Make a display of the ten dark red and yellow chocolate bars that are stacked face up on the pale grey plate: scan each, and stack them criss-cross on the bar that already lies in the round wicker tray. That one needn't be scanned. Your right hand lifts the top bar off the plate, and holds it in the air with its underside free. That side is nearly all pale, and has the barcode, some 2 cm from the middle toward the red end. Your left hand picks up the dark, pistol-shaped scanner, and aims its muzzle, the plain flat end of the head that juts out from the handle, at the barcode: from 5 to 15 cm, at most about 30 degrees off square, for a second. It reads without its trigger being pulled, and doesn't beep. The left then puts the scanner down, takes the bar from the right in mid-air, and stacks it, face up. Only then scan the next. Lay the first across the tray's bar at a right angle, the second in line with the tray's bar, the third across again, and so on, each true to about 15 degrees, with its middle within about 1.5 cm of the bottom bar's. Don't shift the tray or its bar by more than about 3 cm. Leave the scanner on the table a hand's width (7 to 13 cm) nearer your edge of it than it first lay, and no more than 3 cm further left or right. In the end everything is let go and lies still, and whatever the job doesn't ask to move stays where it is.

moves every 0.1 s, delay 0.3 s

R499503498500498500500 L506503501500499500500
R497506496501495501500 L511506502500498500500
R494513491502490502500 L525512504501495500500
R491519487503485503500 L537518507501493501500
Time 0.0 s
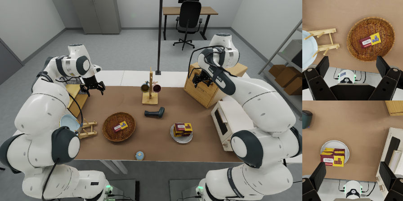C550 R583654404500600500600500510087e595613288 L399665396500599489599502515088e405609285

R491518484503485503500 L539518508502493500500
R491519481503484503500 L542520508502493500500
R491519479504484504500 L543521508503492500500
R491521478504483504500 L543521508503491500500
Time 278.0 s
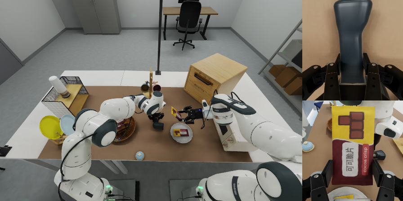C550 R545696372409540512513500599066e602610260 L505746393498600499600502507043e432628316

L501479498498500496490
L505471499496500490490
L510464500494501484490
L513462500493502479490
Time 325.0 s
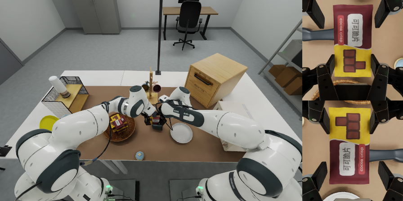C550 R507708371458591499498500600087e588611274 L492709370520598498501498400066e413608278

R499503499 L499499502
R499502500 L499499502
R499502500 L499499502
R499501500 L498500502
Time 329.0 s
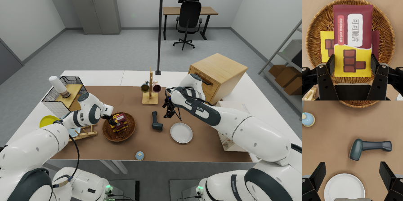C550 R517685372458591499498500600087e591610264 L423714374524596514552499414066e397609254

R504492497 L495506500
R504492497 L495505500
R503493498 L495505500
R502495499 L495505500
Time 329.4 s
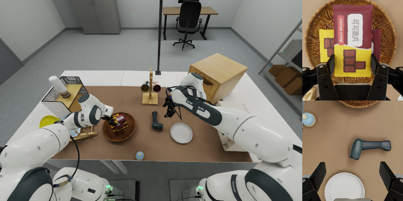C550 R518684372458591498498501600087e592610263 L423716374523596514552499415066e397609254

R501498499 L496504499
L497503499
L499501500
L500500500
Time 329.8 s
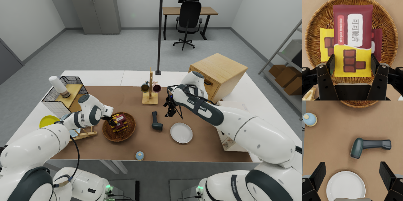C550 R519682372458591498498501600087e592610263 L422716374523596514553500415066e397609254

hold
hold
hold
hold
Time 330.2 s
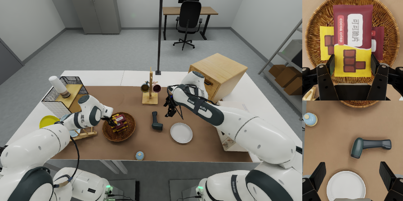C550 R519682372458591498498501600087e592610263 L421717374522596515552501415066e397609254

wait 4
L500501500
L499502501
L499504501
L498505501
L499505501
L499504501
L500503501500500499522
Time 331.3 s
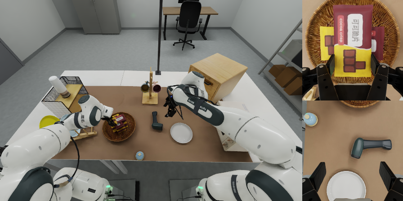C550 R519682371458591498498502600087e592610263 L421717374522596515553501415066e397609254

L500502501500500499522
L500502501500500499522
L500501501500500499515
hold
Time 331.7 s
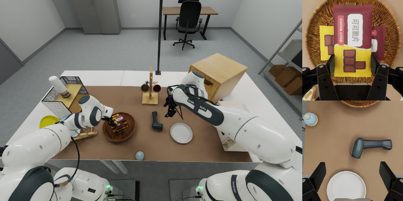C550 R519682371458591498498502600087e592610263 L421718374522596515553501415078e398609255

hold
hold
hold
L502500500
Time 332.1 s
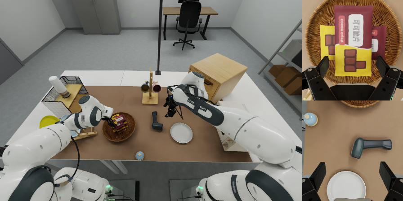C550 R519682371458591498498502600087e592610263 L420718375522596515553501415087e398609255

L502500500
L502500500
hold
L500490499
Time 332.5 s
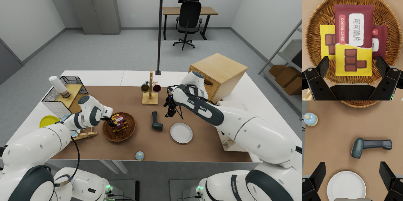C550 R519682371458591498498502600087e592610263 L420718375522596515553501415087e398609255

L498481498
L497466497
L496453494
L493442491
L489436488
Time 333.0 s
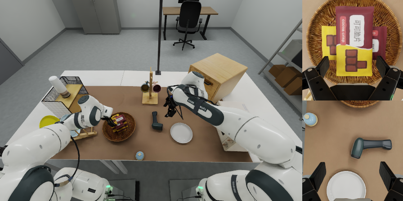C550 R519682372458591498498501600087e592610263 L421716375523596516553502415087e397609254

L481436484498498502500
L475439480498497503500
L478457482497497503500
L483475485497497503500
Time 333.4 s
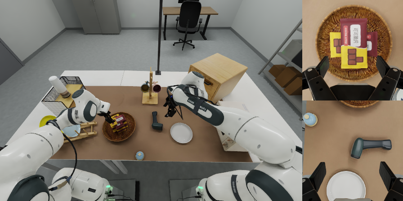C550 R519682372458591498498501600087e592610263 L420700375526595516551501414087e396611247

L489489488497497503500
L492497491496497504500
L493499491496497504500
L492498492496497504500
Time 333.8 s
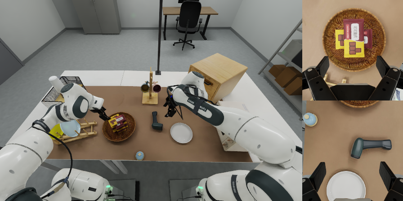C550 R519682372458591498498501600087e592610263 L417690373526595518551502414087e395613241

L494497494497497503500
L496496496499498502500
L498497498
L500498499
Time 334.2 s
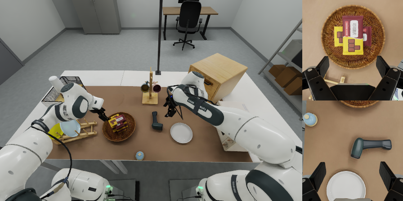C550 R519682372458591498498501600087e592610263 L415690371524596515552501415087e395613241

hold
hold
hold
hold
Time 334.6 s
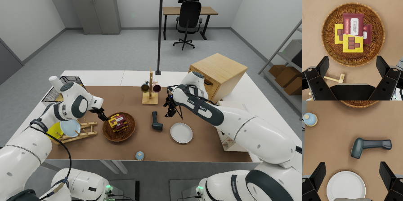C550 R519682372458591498498501600087e592610263 L415689370523596515553501415087e395613240

hold
hold
hold
hold
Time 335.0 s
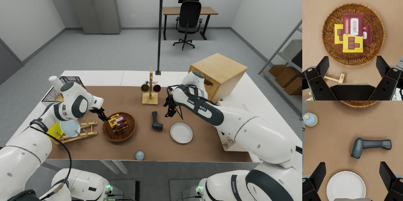C550 R519682372458591498498501600087e592610263 L415689370522596515553501415087e395613240

hold
hold
hold
hold
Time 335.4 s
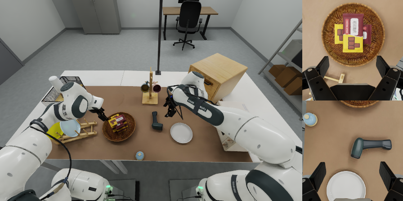C550 R519682372458591498498501600087e592610263 L415689370522596515553501415087e395613240

hold
hold
hold
hold
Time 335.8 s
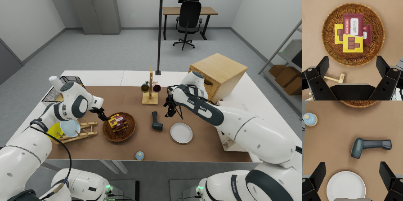C550 R519682372458591498498501600087e592610263 L415689370522596515553501415087e395613240

done
